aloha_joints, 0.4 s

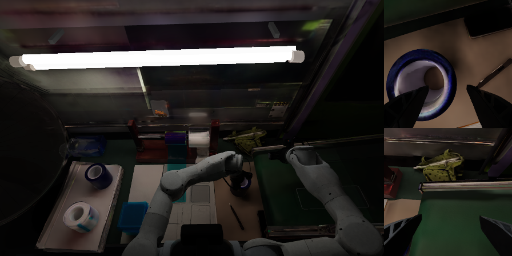R joints -102 22 97 -96 116 45 -7, 494 -422 320, 58 4 -81, 7 -100 0, 80. L joints 4 -103 8 -54 -34 44 -58, 400 -227 157, -7 -30 -95, -97 26 -1, 54. Camera -65 6 1245, 63 3 -77, 1 -100 -3
[0.078, -1.790, 0.146, -0.937, -0.589, 0.763, -1.009, 0.68, -1.784, 0.387, 1.694, -1.684, 2.018, 0.781, -0.127, 1.00]

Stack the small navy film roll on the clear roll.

[0.204, -1.881, 0.195, -0.787, -0.563, 0.689, -0.952, 0.69, -1.784, 0.387, 1.694, -1.684, 2.018, 0.780, -0.126, 1.00]
